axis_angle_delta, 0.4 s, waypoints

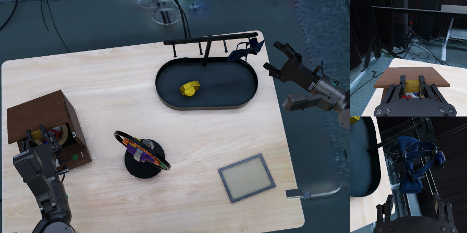R 570 -329 116, 76 64 -11, 33 -24 91, 70. L 404 281 223, 95 24 -20, 24 -97 -2, 24. Camera 120 -1 1121, 30 -4 -95, -13 -99 0

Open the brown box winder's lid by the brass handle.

right rotation: -0.33 -0.64 -0.69 0.1; gripper: 7.1
left position: 5.7 1.4 4.7; rotation: 0.03 -0.96 0.28 0.3; gripper: 2.0
